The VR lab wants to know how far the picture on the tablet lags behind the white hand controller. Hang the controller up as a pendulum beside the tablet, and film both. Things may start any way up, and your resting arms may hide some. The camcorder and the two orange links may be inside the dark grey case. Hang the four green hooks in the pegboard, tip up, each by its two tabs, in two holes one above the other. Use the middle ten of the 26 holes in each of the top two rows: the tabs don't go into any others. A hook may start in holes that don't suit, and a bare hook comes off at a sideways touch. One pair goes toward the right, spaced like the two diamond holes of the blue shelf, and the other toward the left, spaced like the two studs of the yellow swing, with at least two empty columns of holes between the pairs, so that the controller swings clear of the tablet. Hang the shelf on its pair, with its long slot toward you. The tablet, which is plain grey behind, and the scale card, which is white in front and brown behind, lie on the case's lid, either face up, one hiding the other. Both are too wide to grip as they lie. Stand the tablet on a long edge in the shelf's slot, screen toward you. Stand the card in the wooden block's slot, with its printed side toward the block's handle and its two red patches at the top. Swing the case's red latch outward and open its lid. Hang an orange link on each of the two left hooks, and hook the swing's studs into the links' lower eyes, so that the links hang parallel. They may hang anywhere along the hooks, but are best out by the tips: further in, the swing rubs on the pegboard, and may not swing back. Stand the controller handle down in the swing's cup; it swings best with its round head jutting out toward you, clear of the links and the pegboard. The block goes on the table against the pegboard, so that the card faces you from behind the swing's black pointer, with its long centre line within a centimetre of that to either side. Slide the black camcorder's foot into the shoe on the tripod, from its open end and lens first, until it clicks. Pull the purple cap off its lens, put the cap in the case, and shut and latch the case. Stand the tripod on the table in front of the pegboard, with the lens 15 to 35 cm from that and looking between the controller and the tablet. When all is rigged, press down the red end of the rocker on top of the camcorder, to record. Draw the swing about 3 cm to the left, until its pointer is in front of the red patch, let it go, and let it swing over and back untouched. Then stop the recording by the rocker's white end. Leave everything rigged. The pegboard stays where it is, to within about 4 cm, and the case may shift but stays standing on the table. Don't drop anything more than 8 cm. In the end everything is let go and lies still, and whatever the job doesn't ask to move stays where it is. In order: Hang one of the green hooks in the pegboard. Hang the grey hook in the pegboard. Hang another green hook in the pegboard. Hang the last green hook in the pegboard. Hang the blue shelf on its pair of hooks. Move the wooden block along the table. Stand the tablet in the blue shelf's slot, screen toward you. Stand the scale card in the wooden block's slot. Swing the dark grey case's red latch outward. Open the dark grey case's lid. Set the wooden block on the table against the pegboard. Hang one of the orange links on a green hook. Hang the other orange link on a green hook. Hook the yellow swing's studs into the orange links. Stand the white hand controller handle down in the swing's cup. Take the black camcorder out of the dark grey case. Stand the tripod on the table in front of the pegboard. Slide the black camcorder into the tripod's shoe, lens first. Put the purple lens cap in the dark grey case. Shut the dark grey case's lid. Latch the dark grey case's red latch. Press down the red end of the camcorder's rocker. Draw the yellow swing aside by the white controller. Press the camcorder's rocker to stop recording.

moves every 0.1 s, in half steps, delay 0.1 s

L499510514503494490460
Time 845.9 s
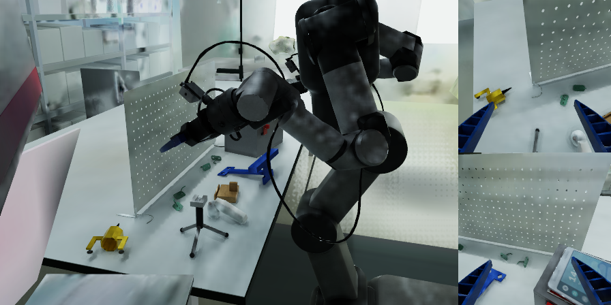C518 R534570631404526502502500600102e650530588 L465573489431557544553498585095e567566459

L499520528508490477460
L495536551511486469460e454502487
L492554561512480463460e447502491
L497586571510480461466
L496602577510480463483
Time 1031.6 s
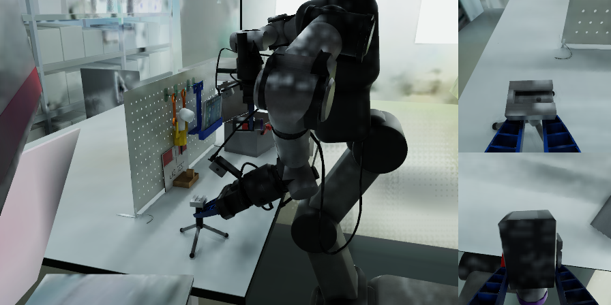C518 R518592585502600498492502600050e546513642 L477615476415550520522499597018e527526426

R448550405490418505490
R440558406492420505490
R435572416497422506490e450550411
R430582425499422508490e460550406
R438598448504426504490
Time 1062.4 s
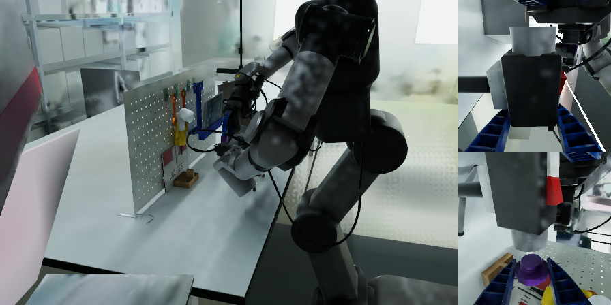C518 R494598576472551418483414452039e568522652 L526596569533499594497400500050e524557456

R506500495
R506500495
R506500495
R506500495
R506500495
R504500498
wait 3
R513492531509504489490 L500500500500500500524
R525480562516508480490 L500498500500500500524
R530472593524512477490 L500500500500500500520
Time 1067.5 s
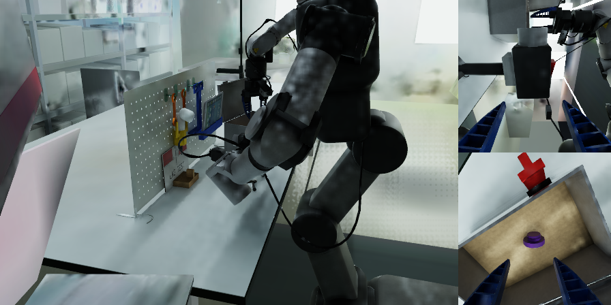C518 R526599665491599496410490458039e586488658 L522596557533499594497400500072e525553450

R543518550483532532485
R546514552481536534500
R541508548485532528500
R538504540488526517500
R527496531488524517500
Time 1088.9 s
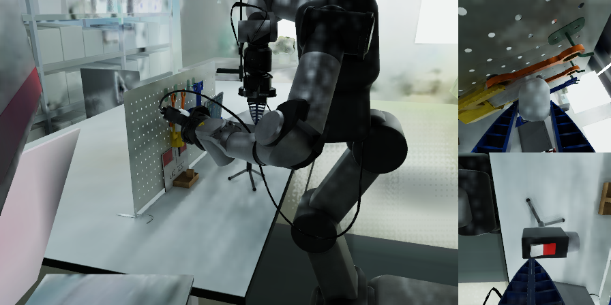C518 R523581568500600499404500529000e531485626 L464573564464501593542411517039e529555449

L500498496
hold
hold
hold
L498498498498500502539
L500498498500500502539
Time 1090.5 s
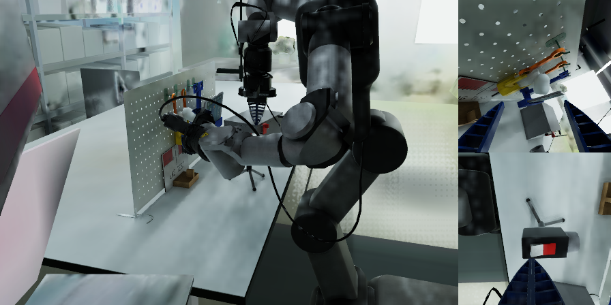C518 R523581568500600499404500529000e531485626 L468573540464501593542411518077e540549436

hold
hold
hold
R500514500
R500528500
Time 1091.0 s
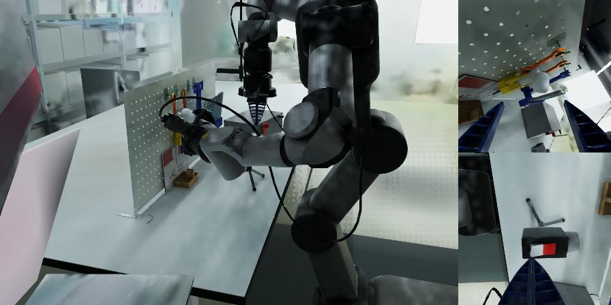C518 R522581567499600499404499529000e531486626 L469573540464501593543411517077e541548435

R506536501
R504534502
R504526502
R504518502
R504514502
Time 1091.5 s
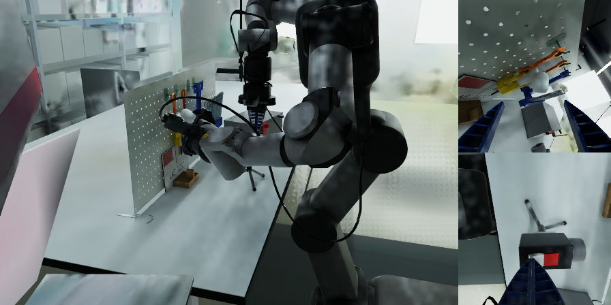C518 R522588568499600499404500529000e530489625 L469573540464501593543411517077e541548435

R502512502
R502512500e498498496
R502514500
R500508502
R500504502
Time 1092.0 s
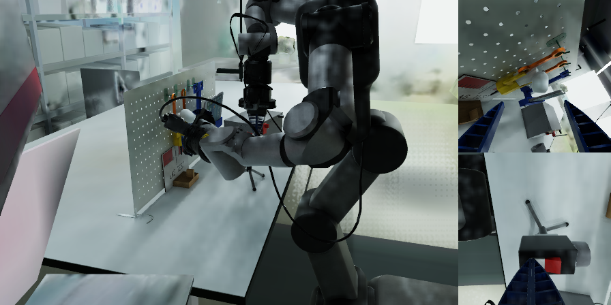C518 R523590567500600499404500529000e530489625 L469573540464501593543411517077e541548435

R500504502
R500504502
R500504502
R500504502
R500504502
R500504502
R500504502
R500504502
R500504502
R500504502
R500504502
R500488502
R500472502
R498454502
R498446500
R498438500
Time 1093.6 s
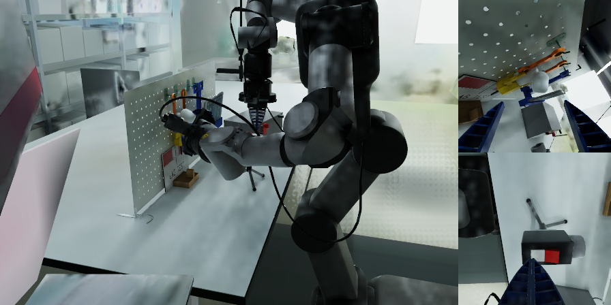C518 R523581568500600499404501530000e531485626 L469573540464501593543411517077e541548435

R498432500
R496458500
R496488500
hold
hold
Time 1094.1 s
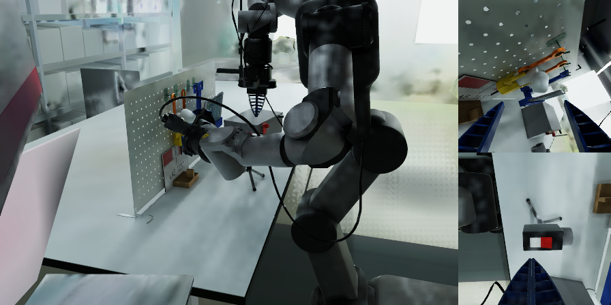C518 R522574567499600498404500529000e533480627 L469573540464501593543411517077e541548435

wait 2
R502500502500500500540
R502500502500500500540
R500500500500500500540
R500500500500500500539
R500500500500502500527
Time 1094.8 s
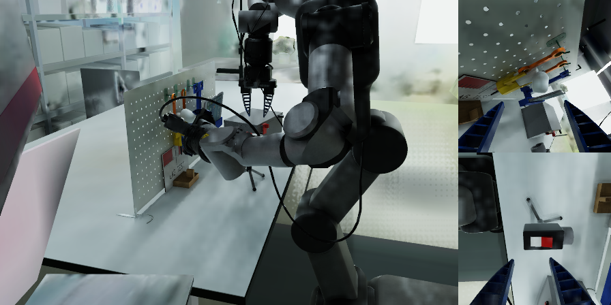C518 R523574568500600499404500529065e533480627 L469573540464501593543411517077e541548435

R500500500500502500511
hold
hold
hold
hold
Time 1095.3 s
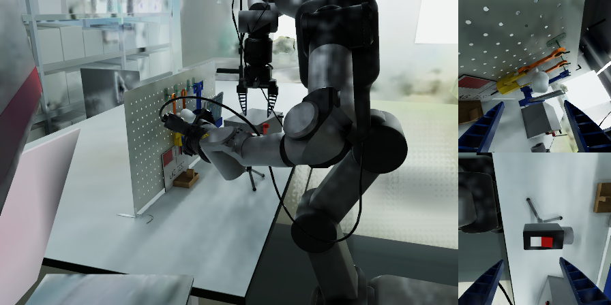C518 R523574568500600499404500530071e533480627 L469573540464501593543411517077e541548435

hold
hold
hold
hold
hold
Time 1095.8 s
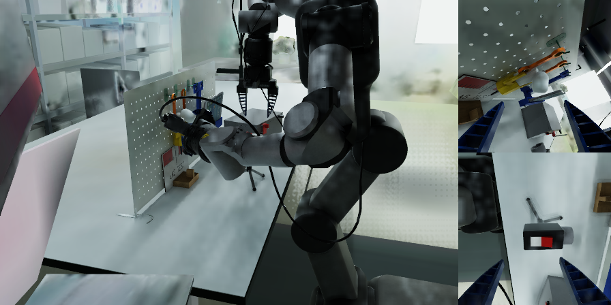C518 R523574568500600499405500530071e533480627 L469573540464501593543411517077e541548435

hold
hold
hold
hold
hold
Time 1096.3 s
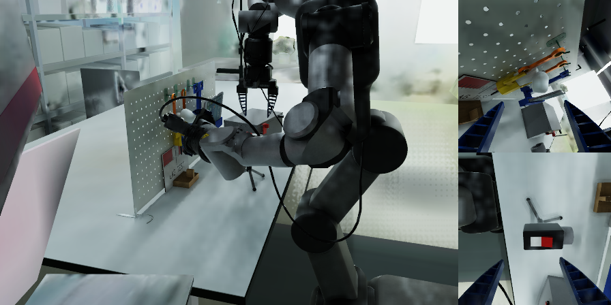C518 R523574568500600499405500530071e533480627 L469573540464501593543411517077e541548435

done
